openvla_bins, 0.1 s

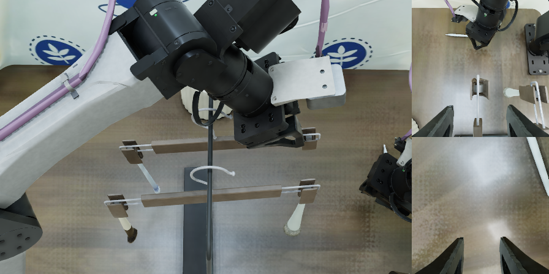R 302 101 775, -19 27 94, 83 56 1, 30. L 114 -16 559, 64 37 67, 0 87 -49, 44. Camera 808, 0 -48 -88

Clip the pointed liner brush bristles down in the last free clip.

134 126 133 136 131 117 85 128 128 128 128 128 128 126
